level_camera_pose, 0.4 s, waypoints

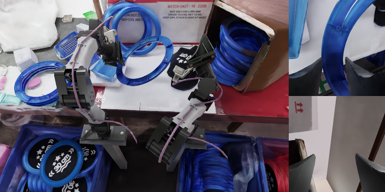R 204 486 550, -33 -41 85, -19 -85 -49, 70. L -150 679 626, 43 81 40, 90 -40 -17, 39. Camera 872, -3 84 53, 100 4 0
R551621388467459585481415451070 L463670407543581540590460483039

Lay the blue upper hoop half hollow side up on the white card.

R557624389476460588478414455070 L462682394512590542599486502000
